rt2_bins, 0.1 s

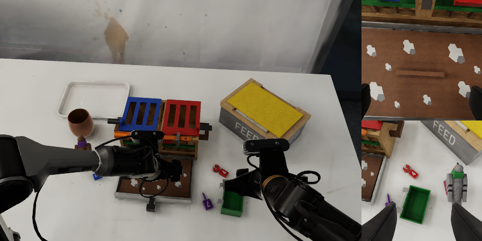R 202 -204 216, 64 10 -76, 15 -99 -1, 54. L 274 39 78, 41 -1 -91, 1 -100 2, 99. Camera -152 -69 821, 63 5 -77, 8 -100 0

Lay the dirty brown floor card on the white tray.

0 128 128 128 128 128 128 113 128 128 127 128 128 128 0
